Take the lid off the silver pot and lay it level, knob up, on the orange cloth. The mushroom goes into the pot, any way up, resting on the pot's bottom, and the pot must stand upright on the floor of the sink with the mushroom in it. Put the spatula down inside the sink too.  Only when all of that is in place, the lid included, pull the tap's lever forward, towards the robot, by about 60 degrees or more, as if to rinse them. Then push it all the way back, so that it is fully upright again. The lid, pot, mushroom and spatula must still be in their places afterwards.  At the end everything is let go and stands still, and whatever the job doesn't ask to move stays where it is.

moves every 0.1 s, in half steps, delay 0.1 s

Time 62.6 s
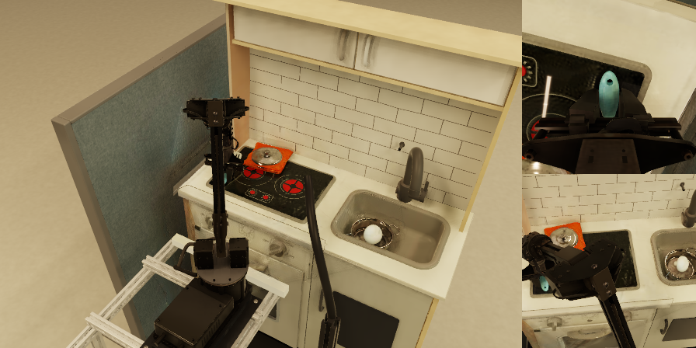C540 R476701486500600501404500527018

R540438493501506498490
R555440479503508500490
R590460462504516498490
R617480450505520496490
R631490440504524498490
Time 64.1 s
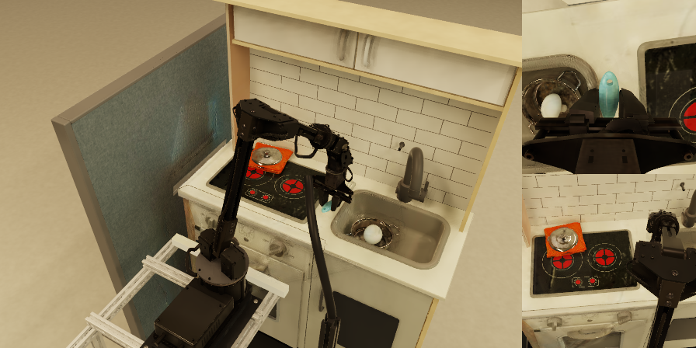C540 R540693451500600500421500561018

R625502421500528503490
R620504425502526501490
R616506427502524501490
R595518439500520503490
R578532451500516503490
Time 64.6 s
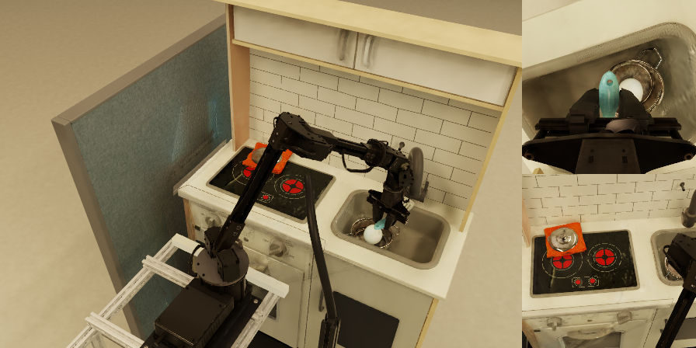C540 R568693437500600500433500574018

R551564468500510500490
R533588482
R514590498501498498490
R503584510
R500560510
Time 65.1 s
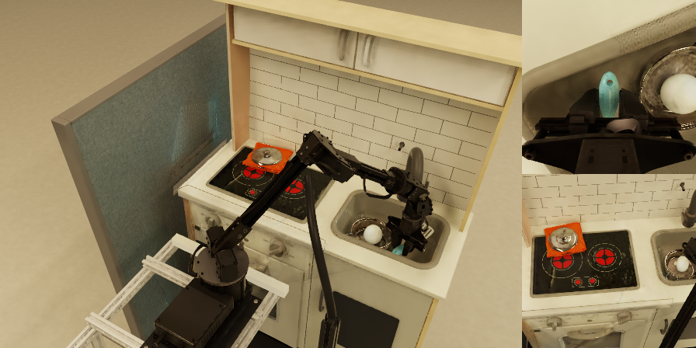C540 R577710433501600500437500578018

R501546506
R506528505
R506518502
R506508502
R504504501
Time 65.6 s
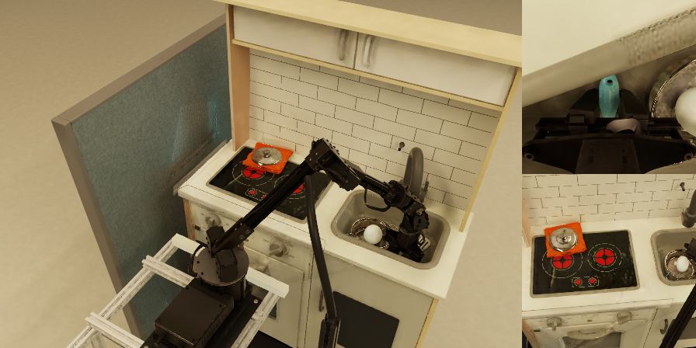C540 R578718433501600500437500578018

hold
hold
hold
hold
hold
hold
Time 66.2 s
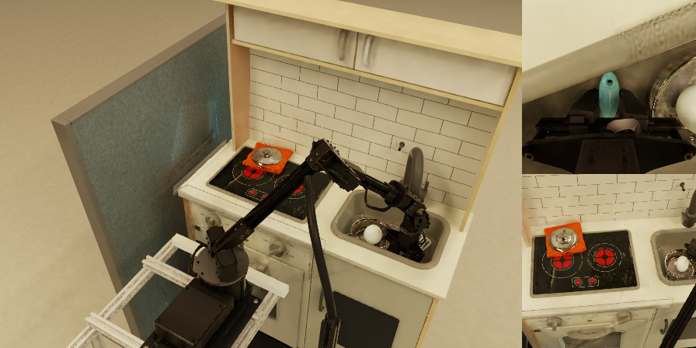C540 R578718433501600501438500578018

hold
R500500500500498500514
R500500500500498500507
R499468492500502500505
R501434481
R506408482505518504500
R513386485510532503500
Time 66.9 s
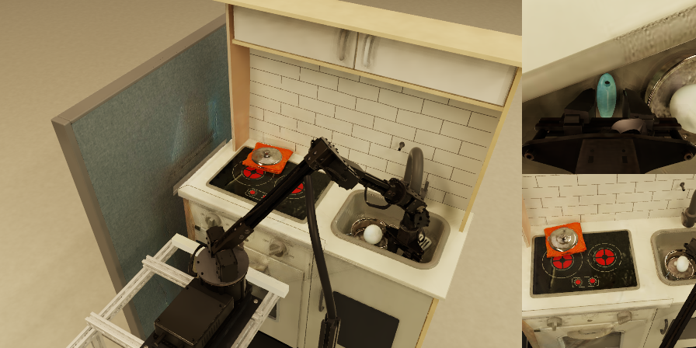C540 R577714433498600501437498578026

R514400481519554511500
R515414479526572519500
R518436479527580527500
R519454477529584534500
R523460482531582538500
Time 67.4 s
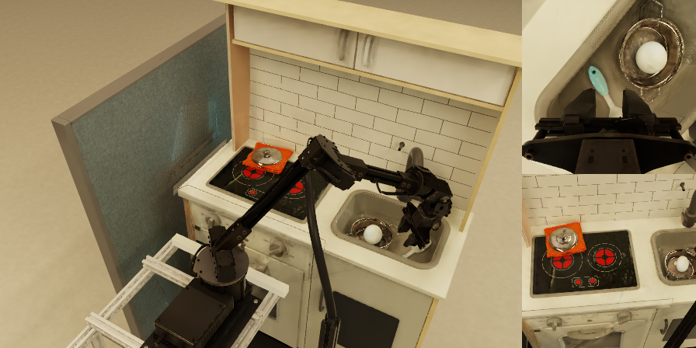C540 R578696432485596524488474596026

R523468485532580544500
R526474492532576548500
R527476497533572549500
R528480506536570552500
R528482513537568555500
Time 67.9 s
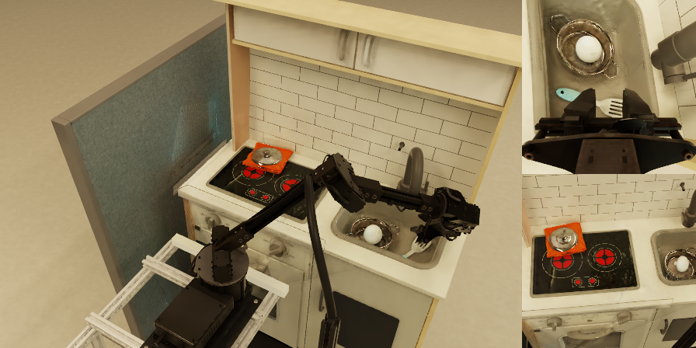C540 R584688434479574564562459567026

R529484534540560557500
R530486557543554556500
R529490576544546555500
R526492586544540552500
R516498589531524535500
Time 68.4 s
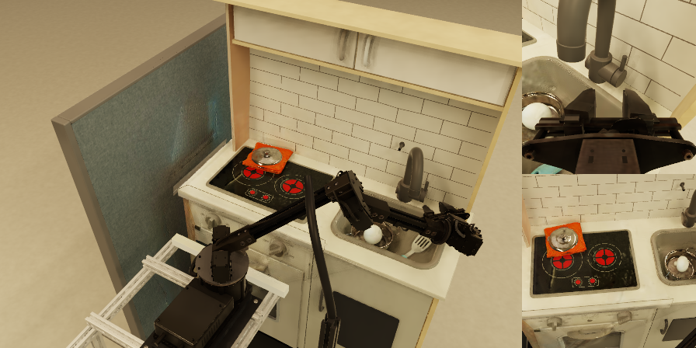C540 R593685444495534594599487509026

R503504594517510520500
R497502575507502510500
R493500557
R496494532
R498490516
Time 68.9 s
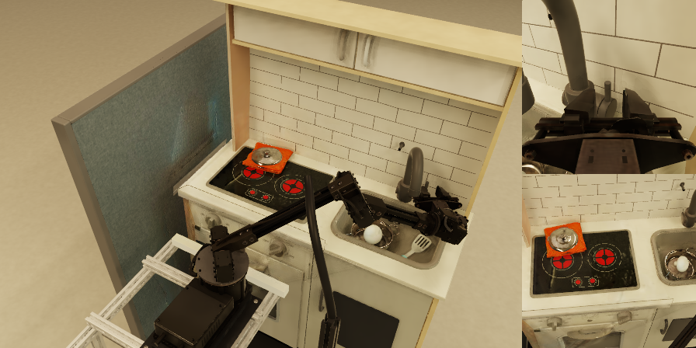C540 R595687460500522598600500500026

R498490506
R500490503
R499490504
R500490503
R499492504
R500492503
R498494503
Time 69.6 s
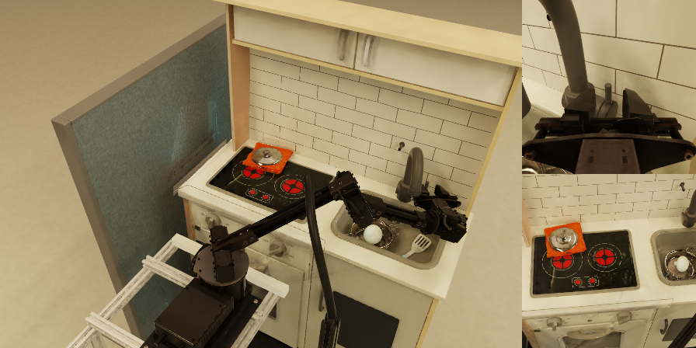C540 R595687461500522598600501500026

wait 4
R501498516503500500492
R500498530503500500492
R497500535500500500495
R495502534
R492502524
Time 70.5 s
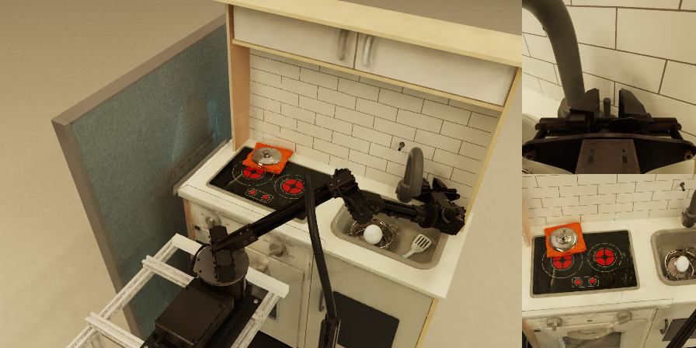C540 R595685465501521598600500499018

R490498513501498498500
R490502500502498491500
R489502492500498483500
R485504484499494477500
R481500481502490474500
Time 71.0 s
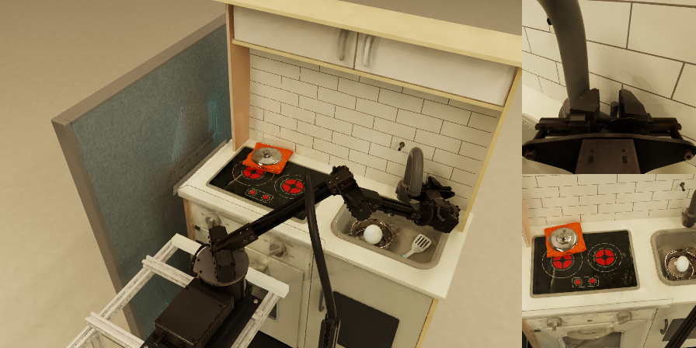C540 R593686467501521598600493500018

R484504478503490465500
R484510478501488458500
R483524480501486451500
R481534481502484444500
R483538483502482434500
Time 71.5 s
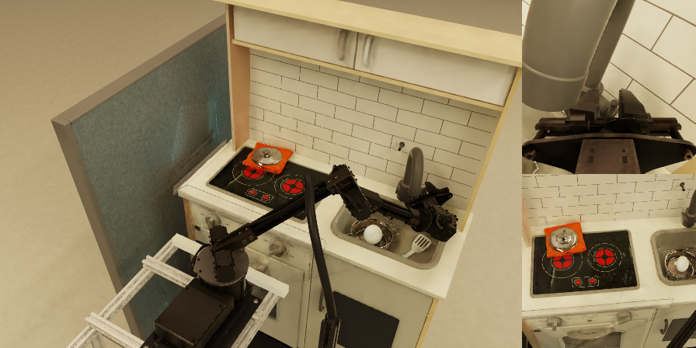C540 R592688462502520598589454508018

R485534484501480424500
R490534487501480418500
R494534491501480414500
R498532493501482421500
R498530496500484430500
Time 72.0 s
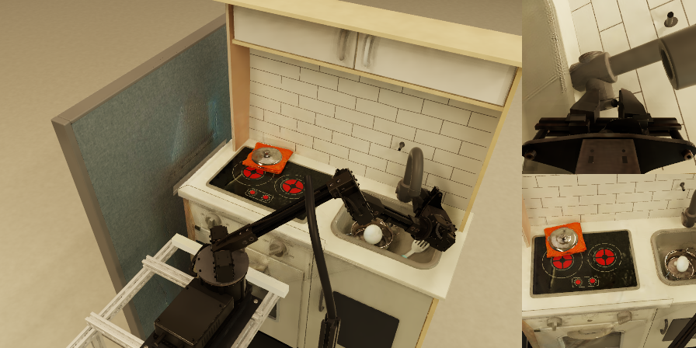C540 R591691460502519598530406517018

R495526496497490463500
R494518498499496492500
R494514498
R494514498
R494514498
R497512498
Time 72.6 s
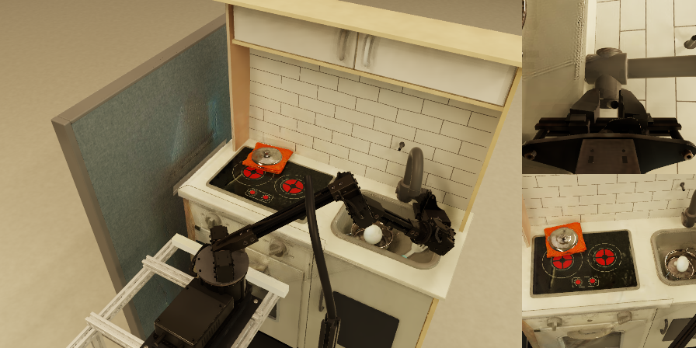C540 R591694460502519598506402518018

R497510498
R497508498
R498504499
hold
hold
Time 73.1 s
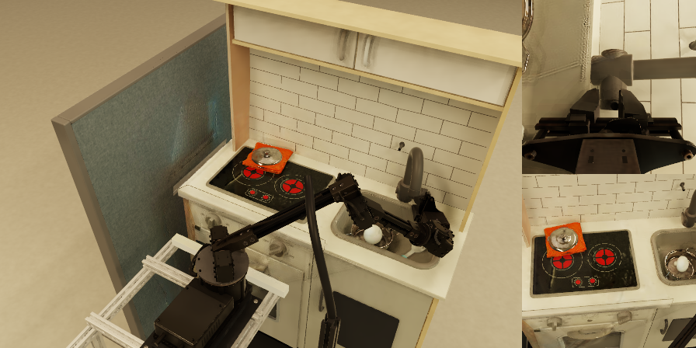C540 R590695459501519598507402519018

R499484502497504535494
R498466503494510568494
R504460505495514581500
R511456508499518582500
R516472512499522582500
R520482513497524582500
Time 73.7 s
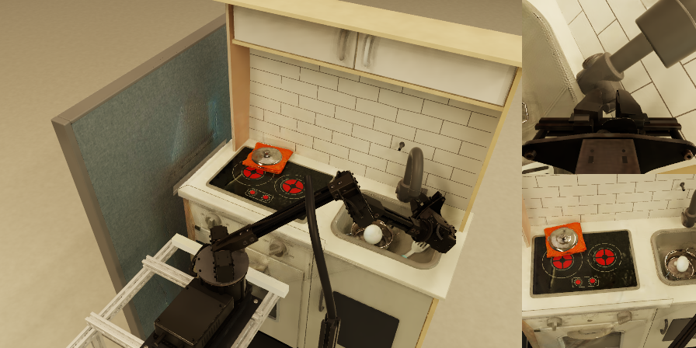C540 R590693460499521598567428517013

R521480515498520570500
R524474518499518559500
R527476520502516548500
R529480519502516541500
R525488516501516536500
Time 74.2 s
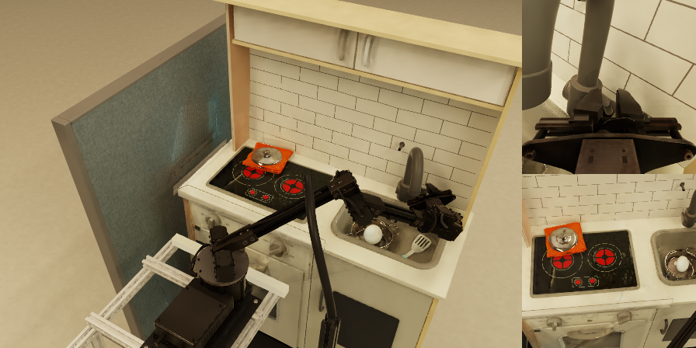C540 R593688464496523597597477509013

R524492515500514530500
R523494509499512524500
R522494507501510518500
R517492500501508508500
R514494495500508503500
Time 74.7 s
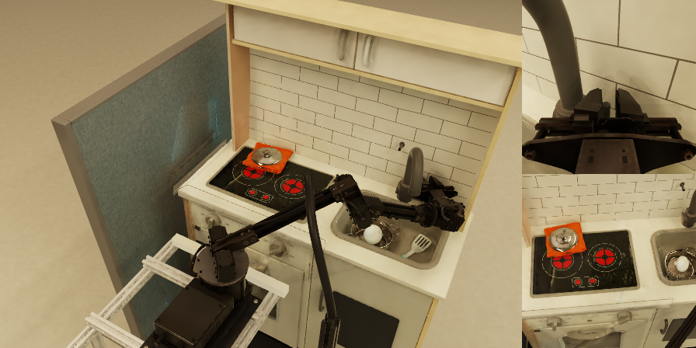C540 R595687469496522598600499504013

R516494492502508501500
R516492492502508501500
R516492492502508501500
R514494491500508503500
R516494492502508501500
R515492493502508501500
R519490491502508501500
R522488491502508501500
R520490490502508501500
R520490490502510501500
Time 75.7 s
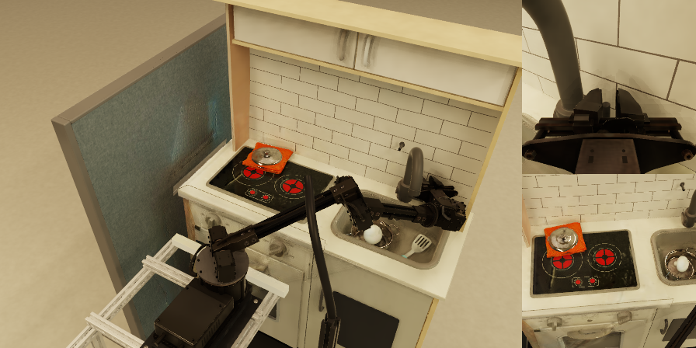C540 R595687469494522597600500506013

R520490490502510501500
R521490488502510501500
R521492488502510501500
R520492490502510501500
R520492490502512501500
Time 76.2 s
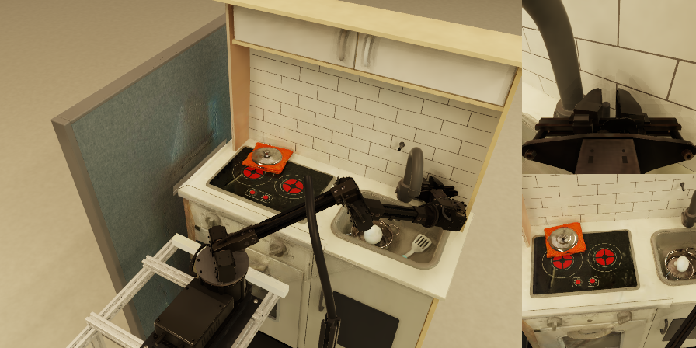C540 R595687469493522597600500507013

R521490488502512501500
R520490490502512501500
R509480494504512501537
R498472499506512499537
R501476468503508500524
R508480449501508498506
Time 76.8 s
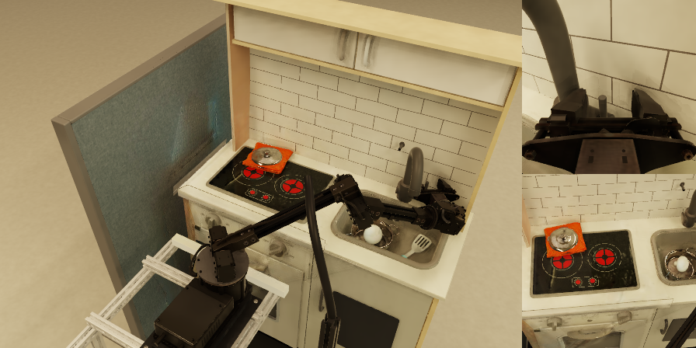C540 R596687467499522598600502500046

R509484427502508497500
R503488412503506500500
R506488408503506500500
R505488416501506498500
R503488435
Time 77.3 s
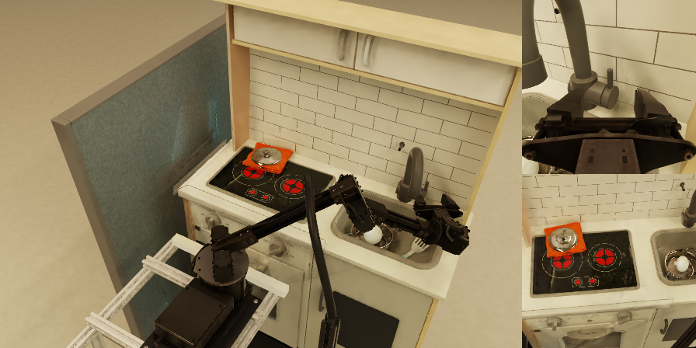C540 R595688453500521598600502500049

R500488453
R503484475
R504486488
R505486494
R504486495
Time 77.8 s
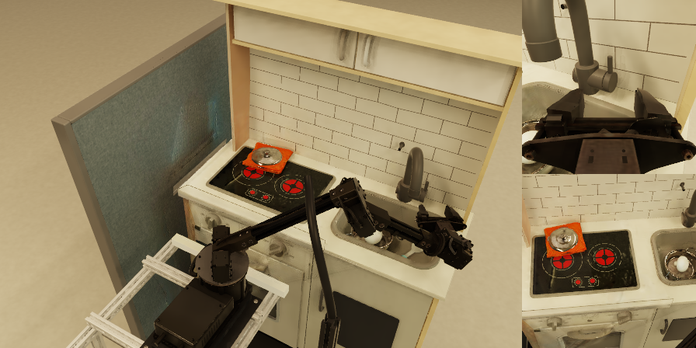C540 R594689446501521598600503498049

R504486495
R504486495
R504488495
R501494498
hold
hold
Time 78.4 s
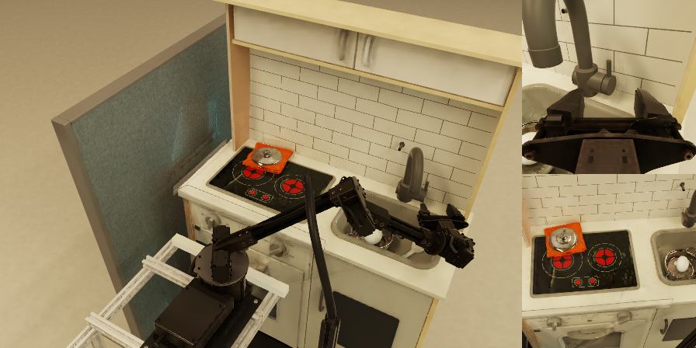C540 R595687445502521598600502498049

hold
hold
hold
hold
hold
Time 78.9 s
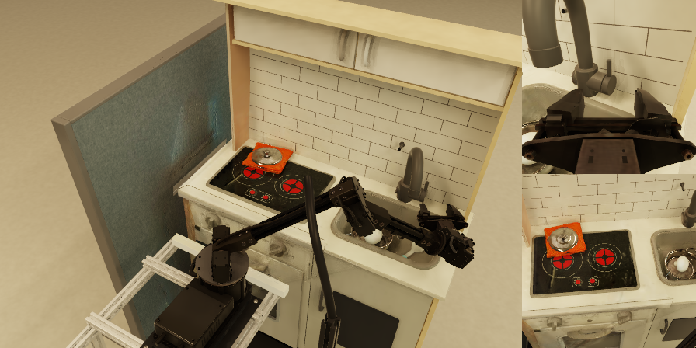C540 R594687445502521598600502498049

hold
hold
hold
hold
hold
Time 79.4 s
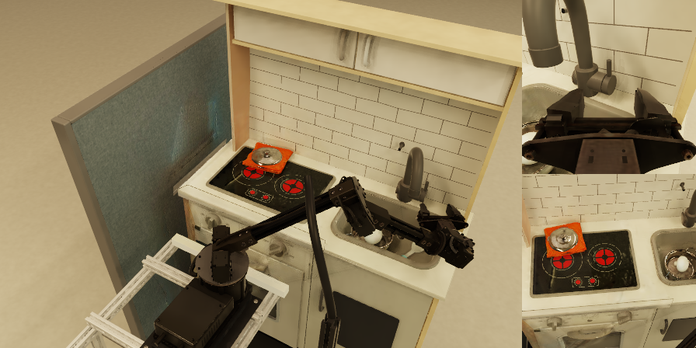C540 R594687445502521598600502498049

done
